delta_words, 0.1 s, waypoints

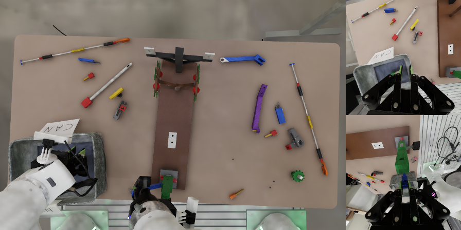R -109 623 -195, -32 95 3, -10 0 -100, 20. L -293 680 -96, 8 95 31, 98 -1 -22, 24. Camera 852, -2 100 2, 100 2 0

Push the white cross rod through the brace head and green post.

R right 0 close 20 L left 4 down 12 away 23 tipnear 1 cw 5 tipright 4 open 1
